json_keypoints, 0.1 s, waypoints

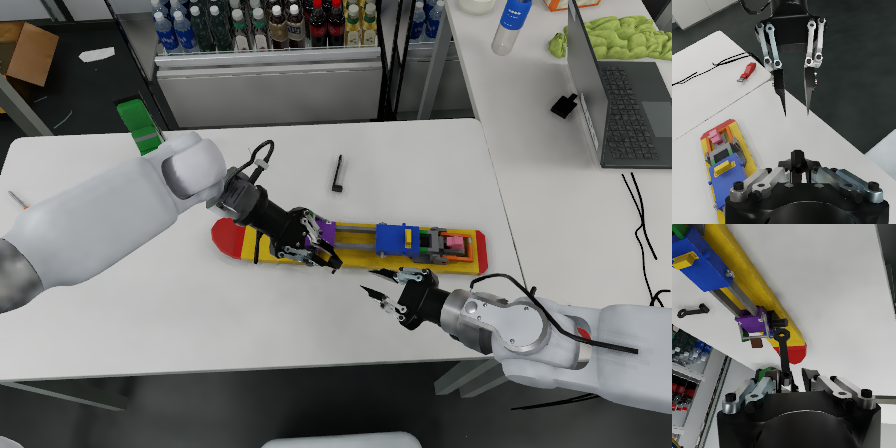R 431 -25 195, 51 65 -56, -84 50 -19, 27. L 472 31 179, -25 -70 -67, -81 53 -25, 15. Camera 168 37 896, 47 -1 -88, -3 -100 0
{"right": {"points": [369.3, -102.9, 262.2, 450.6, -36.6, 199.5, 411.2, -13.3, 190.4]}, "left": {"points": [501.7, 114.8, 259.9, 457.7, 40.3, 175.0, 486.0, 22.0, 183.5]}}

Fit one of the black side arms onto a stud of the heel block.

{"right": {"points": [368.9, -102.9, 261.3, 450.1, -36.2, 198.9, 411.7, -13.3, 190.1]}, "left": {"points": [499.2, 111.6, 257.1, 458.3, 31.5, 177.0, 475.1, 21.1, 181.4]}}
